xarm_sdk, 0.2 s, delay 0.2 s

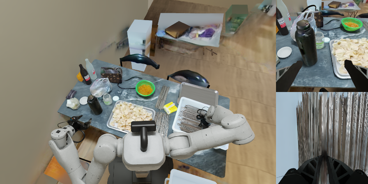R 221 -471 130, 3 8 -100, 91 -41 -1, 10. L 256 404 275, 75 -31 -58, -36 -93 3, 82. Camera -190 25 1287, 55 -1 -84, -3 -100 -1
right.set_servo_cartesian([221.1, -471.1, 130.4, -179.6, -5.0, 65.6])
right.set_gripper_position(105)
left.set_servo_cartesian([256.5, 403.9, 275.4, 177.0, -54.5, -18.5])
left.set_gripper_position(850)

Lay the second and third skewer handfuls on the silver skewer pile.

right.set_servo_cartesian([221.9, -470.8, 154.9, -179.8, -5.1, 61.8])
right.set_gripper_position(0)
